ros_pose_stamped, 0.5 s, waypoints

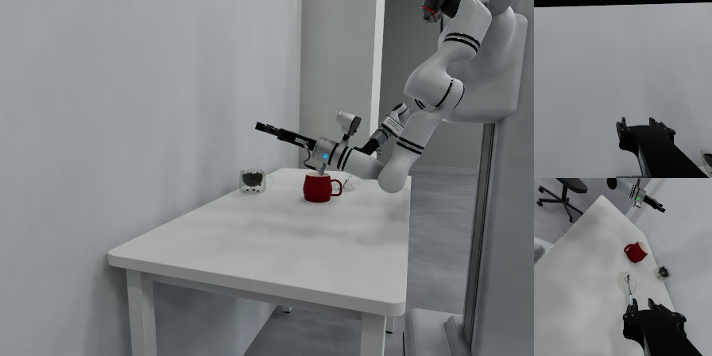R 310 -282 79, 53 60 -59, 77 -5 64, 30. L 481 271 249, 95 -7 30, -3 -99 -12, 62. Camera 191 1197 307, 29 -94 -19, -95 -30 0
right_pose: {position: {x: 0.3103, y: -0.2822, z: 0.0794}, orientation: {x: 0.568, y: 0.688, z: 0.451, w: 0.015}}
right_gripper: {position: 0.0295}
left_pose: {position: {x: 0.4813, y: 0.2707, z: 0.2491}, orientation: {x: -0.590, y: 0.060, z: -0.804, w: 0.024}}
left_gripper: {position: 0.0620}

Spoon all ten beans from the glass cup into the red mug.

right_pose: {position: {x: 0.2960, y: -0.3007, z: 0.1268}, orientation: {x: 0.569, y: 0.691, z: 0.445, w: 0.020}}
right_gripper: {position: 0.0494}
